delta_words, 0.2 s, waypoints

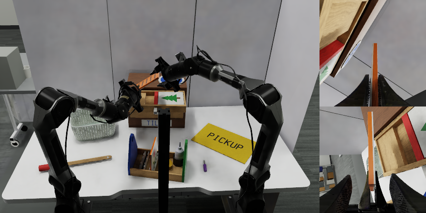R -10 515 1019, -59 54 60, 52 82 -22, 48. L -92 573 1038, 28 7 96, -52 -83 21, 8. Camera 870, 0 54 84, 100 0 0

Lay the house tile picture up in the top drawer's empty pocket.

R left 7 down 5 away 8 tipaway 0 open 1 L close 8
